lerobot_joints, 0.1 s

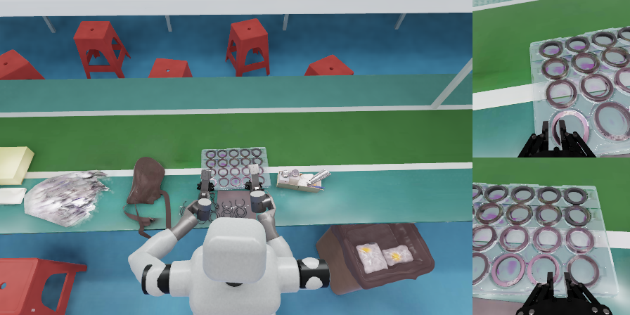R joints 7 0 -19 -96 15 54 -24, 527 -111 40, 73 4 -68, 5 -100 0, 16. L joints -24 28 54 -93 -56 25 48, 540 129 26, 82 -3 -57, -9 -99 -9, 15. Camera -149 9 1359, 53 -3 -85, -3 -100 1
{"right_j1.pos": 7.0, "right_j2.pos": -0.1, "right_j3.pos": -19.0, "right_j4.pos": -96.3, "right_j5.pos": 14.9, "right_j6.pos": 53.6, "right_j7.pos": -24.3, "right_grip.pos": 23, "left_j1.pos": -23.5, "left_j2.pos": 27.7, "left_j3.pos": 54.3, "left_j4.pos": -92.9, "left_j5.pos": -55.9, "left_j6.pos": 25.0, "left_j7.pos": 48.4, "left_grip.pos": 21}

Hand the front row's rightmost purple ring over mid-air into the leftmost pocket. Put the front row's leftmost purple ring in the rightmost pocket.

{"right_j1.pos": 7.0, "right_j2.pos": -0.1, "right_j3.pos": -19.0, "right_j4.pos": -96.3, "right_j5.pos": 14.9, "right_j6.pos": 53.6, "right_j7.pos": -24.3, "right_grip.pos": 21, "left_j1.pos": -24.3, "left_j2.pos": 21.2, "left_j3.pos": 52.1, "left_j4.pos": -94.2, "left_j5.pos": -61.0, "left_j6.pos": 30.6, "left_j7.pos": 56.4, "left_grip.pos": 21}
